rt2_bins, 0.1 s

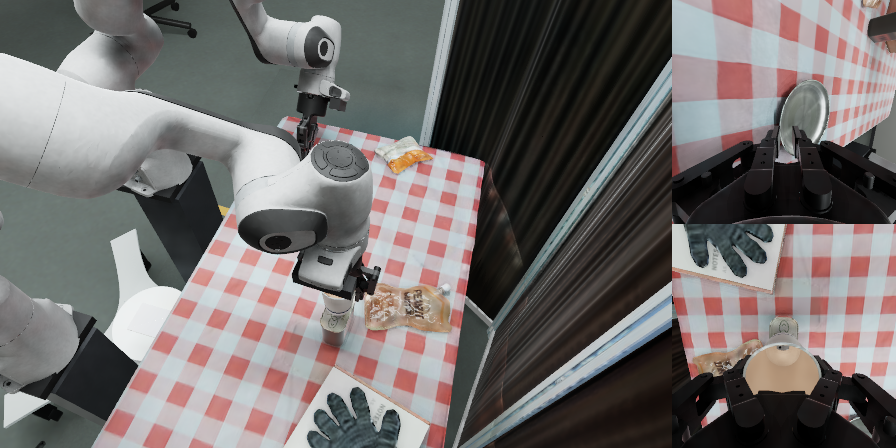R 559 -35 175, 0 0 -100, -100 5 0, 66. L 350 363 55, 0 -67 -74, 2 -74 67, 16. Camera 660 -392 890, -16 56 -81, 96 28 0

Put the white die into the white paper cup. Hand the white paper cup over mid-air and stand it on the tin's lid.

0 128 128 128 128 128 128 58 128 128 127 129 128 127 208
